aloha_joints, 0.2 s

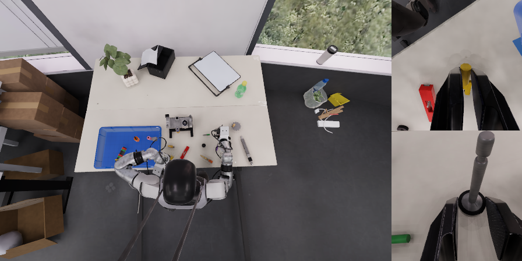R joints -16 -19 -10 -21 23 60 1, 351 -203 37, 84 5 -54, 5 -100 -1, 25. L joints -46 66 -51 -40 31 -49 -80, 146 106 38, 7 -13 -99, 46 89 -8, 9. Camera 19 -43 1053, 30 0 -95, 3 -100 1
[-0.803, 1.154, -0.894, -0.695, 0.534, -0.856, -1.402, 0.11, -0.271, -0.340, -0.167, -0.358, 0.397, 1.041, 0.015, 0.30]

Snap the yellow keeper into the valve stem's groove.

[-0.835, 1.180, -0.913, -0.717, 0.475, -0.834, -1.387, 0.00, -0.271, -0.340, -0.167, -0.358, 0.397, 1.041, 0.015, 0.15]
